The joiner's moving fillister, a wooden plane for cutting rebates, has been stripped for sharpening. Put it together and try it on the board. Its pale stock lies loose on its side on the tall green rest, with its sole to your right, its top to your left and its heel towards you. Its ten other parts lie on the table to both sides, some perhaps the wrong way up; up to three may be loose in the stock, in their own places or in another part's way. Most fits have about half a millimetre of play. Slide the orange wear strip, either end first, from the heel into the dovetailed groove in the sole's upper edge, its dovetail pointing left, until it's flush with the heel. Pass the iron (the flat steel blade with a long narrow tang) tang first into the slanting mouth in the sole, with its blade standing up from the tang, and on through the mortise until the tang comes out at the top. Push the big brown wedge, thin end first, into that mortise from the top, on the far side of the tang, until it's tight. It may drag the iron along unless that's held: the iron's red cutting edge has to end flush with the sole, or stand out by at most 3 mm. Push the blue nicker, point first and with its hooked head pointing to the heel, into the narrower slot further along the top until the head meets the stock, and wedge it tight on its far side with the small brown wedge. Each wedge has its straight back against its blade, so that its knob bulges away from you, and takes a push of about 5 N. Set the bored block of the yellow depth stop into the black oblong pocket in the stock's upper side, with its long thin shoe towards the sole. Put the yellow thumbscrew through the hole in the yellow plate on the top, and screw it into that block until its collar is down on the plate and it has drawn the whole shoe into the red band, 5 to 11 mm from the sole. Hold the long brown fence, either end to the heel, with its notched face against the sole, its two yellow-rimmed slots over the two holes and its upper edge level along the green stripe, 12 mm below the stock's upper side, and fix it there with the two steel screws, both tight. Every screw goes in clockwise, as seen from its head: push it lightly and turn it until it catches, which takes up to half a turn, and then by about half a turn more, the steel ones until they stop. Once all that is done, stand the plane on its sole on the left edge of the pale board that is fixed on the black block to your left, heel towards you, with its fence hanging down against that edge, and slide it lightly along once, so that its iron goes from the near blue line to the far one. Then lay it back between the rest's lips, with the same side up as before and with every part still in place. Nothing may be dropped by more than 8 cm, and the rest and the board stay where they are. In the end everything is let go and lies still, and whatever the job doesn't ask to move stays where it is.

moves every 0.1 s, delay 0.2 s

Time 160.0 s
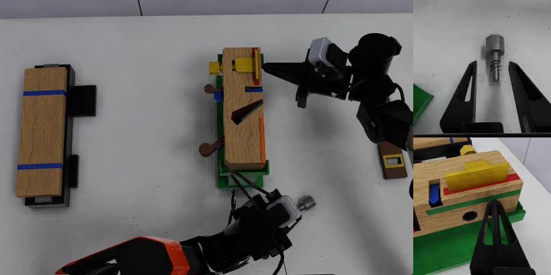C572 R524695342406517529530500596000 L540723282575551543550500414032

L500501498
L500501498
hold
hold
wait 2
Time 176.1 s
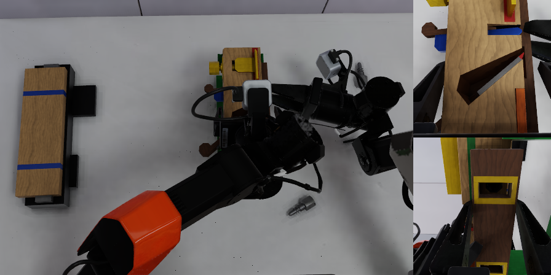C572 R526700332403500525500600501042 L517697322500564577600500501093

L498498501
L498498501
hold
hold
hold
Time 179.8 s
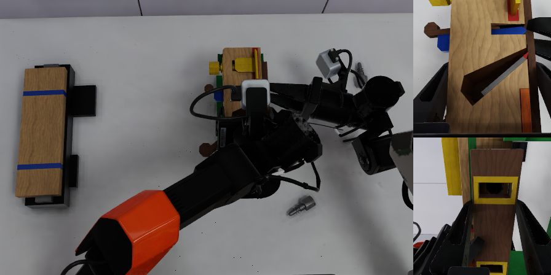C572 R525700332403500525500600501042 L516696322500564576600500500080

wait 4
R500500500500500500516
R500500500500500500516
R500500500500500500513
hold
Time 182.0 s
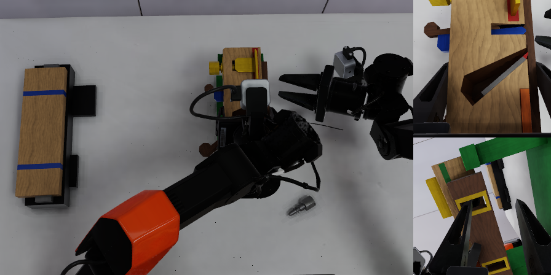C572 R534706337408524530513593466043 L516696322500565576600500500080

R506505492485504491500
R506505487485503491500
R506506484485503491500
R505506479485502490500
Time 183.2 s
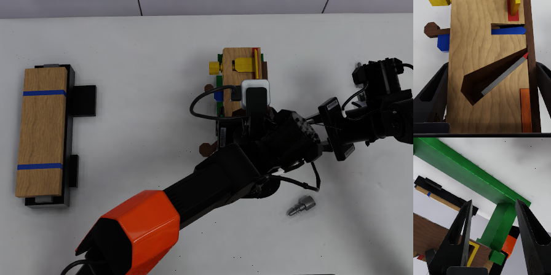C572 R544718314432573505538541417043 L516696322500565576600500500080

R506500477492498493500
R508501473491498491500
R506500475492498493500
R505499479494498495500
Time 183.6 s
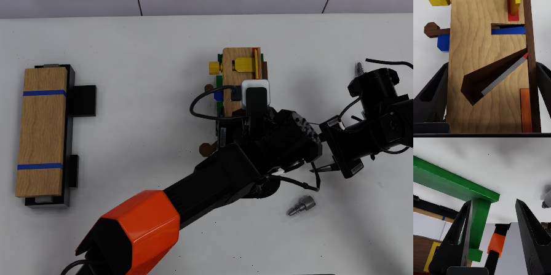C572 R548720301443582490545521413043 L516696322500565576600500500080

R506500480494498494500
R506500481494498495500
R504500484495498496500
R504500488496498496500
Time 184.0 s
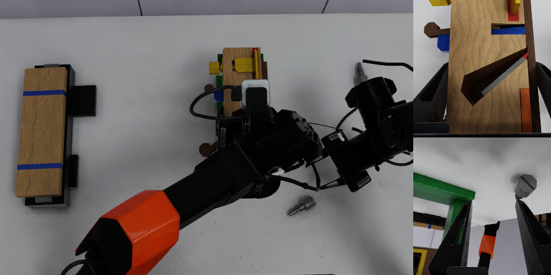C572 R550719294449584482548511413043 L516696322500565576600500500080

R503500489497498497500
R503500491498499498500
R503499491498499498500
R503499490497499497500
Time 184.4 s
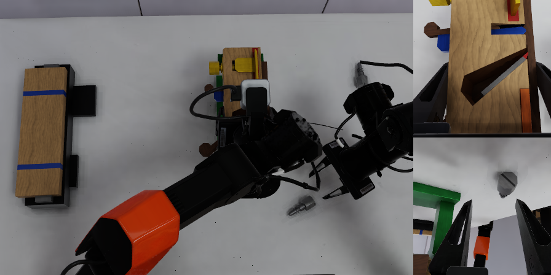C572 R551720291453585478549505413043 L516696322500565576600500500080

R503500491497499497500
R501500494
R500499497
R500499497
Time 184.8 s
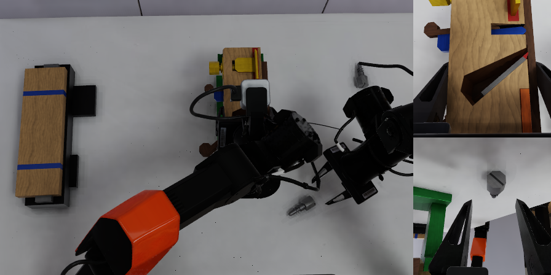C572 R552720288455586475550501413043 L516696322500565576600500500080

R500499498
R500500498
R500500498
hold
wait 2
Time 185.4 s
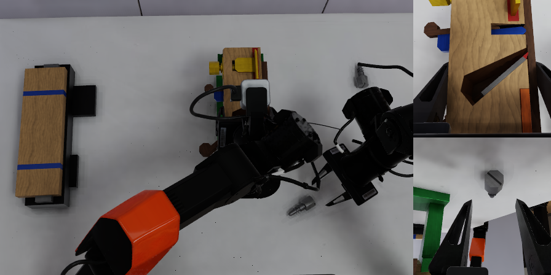C572 R552720288456586475550500414043 L516696322500565576600500500080

hold
R496510497
R492520495
R491522493
R492519493499500499500
R493516495
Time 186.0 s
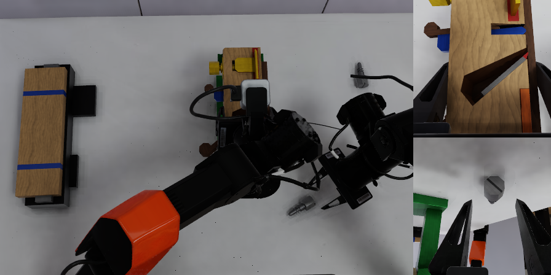C572 R550725286456586475550501414043 L516696322500565576600500500080

R494514496
R497509498
R499504499
R499502501500500500460
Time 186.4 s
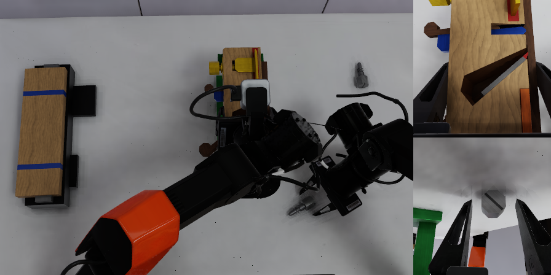C572 R548729284456586474550500413043 L516696322500565576600500500080

R499501501500500500460
R500501501501500500473
R500501501500500500480
R500501501500500500480
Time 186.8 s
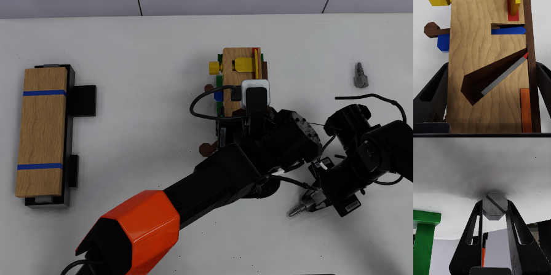C572 R548730284456586474550500413022 L516696322500565576600500500080

R500501501500500500480
R499492502
R499482503501500501490
R499475502
R498472502
R499481502
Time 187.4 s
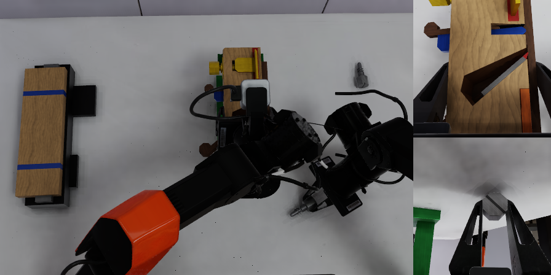C572 R548726284457586474550498413022 L516696322500565576600500500080

R498491502
R499497500
R499497499
R499497499
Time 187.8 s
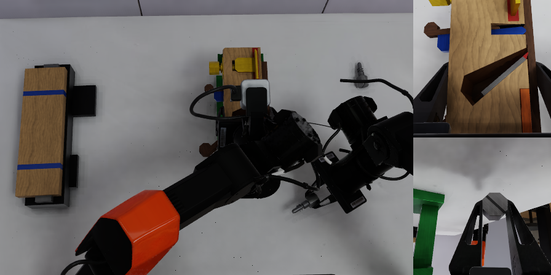C572 R548722285457586475550500413022 L516696322500565576600500500080

R499497500
R500497500
R500498500
hold
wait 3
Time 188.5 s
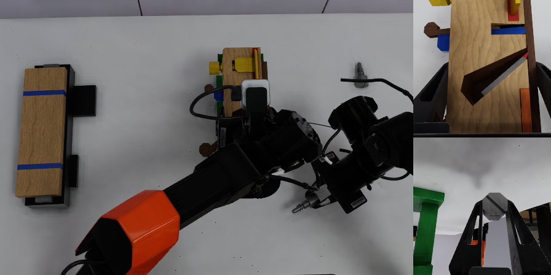C572 R548721285456586475550500413022 L516696322500565576600500500080

R499499506505501500490
R498497513510501500490
R496501520516501500490
R494506523519502500490
R494507524520502501490
R494506523520502502490
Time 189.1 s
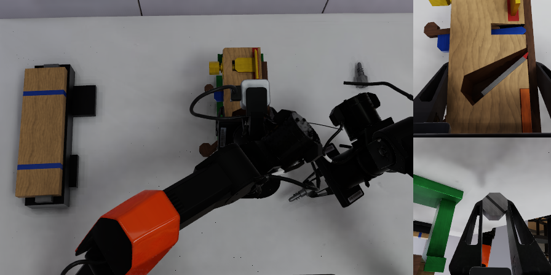C572 R546721293455589494548518414022 L516696322500565576600500500080

R494504522519503502490
R494503520519504502490
R494500519519504503490
R495497518519504503490
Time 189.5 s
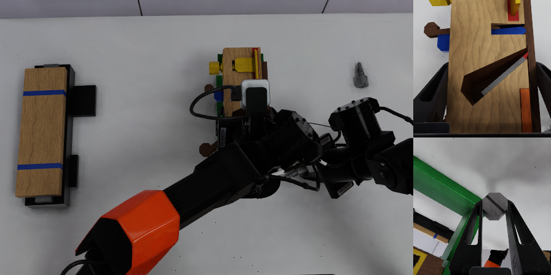C572 R543722303452585520543543421022 L516696322500565576600500500080

R495494517519505504490
R495491515519505504490
R496488511518505505490
R497486509518506506490
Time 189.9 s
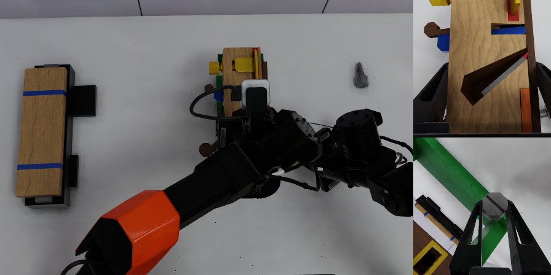C572 R541719310449574545535565433022 L516696322500565576600500500080

R499484507518506507490
R499482504518506507490
R500479501517506508490
R500478498517506508490
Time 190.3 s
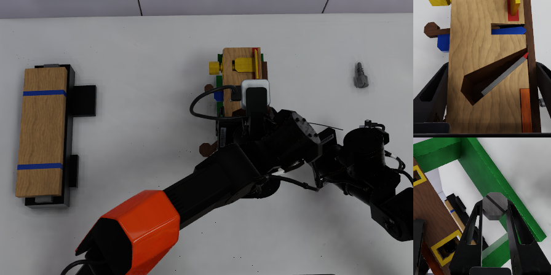C572 R540712314448554566522583449022 L516696322500565576600500500080

R500478495516506508490
R498480493514506509490
R495486492510504508490
R492492492507503506490
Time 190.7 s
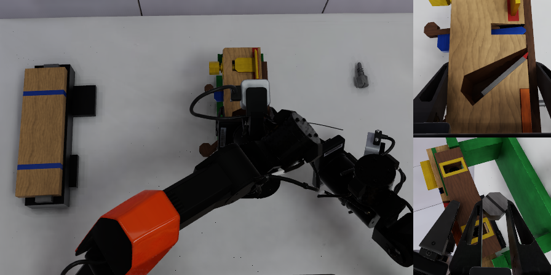C572 R540702313449531580507594468022 L516696322500565576600500500080

R495499495503502502490
R497501498
hold
hold
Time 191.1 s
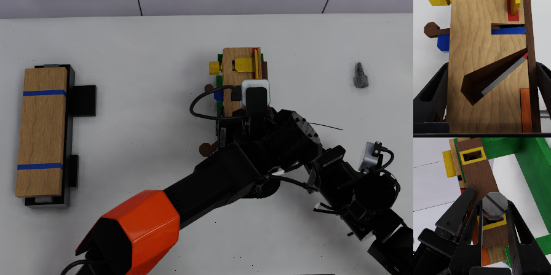C572 R538700311449524583501596473022 L516696322500565576600500500080

hold
hold
hold
R496498501501500501490
R493496503502499502490
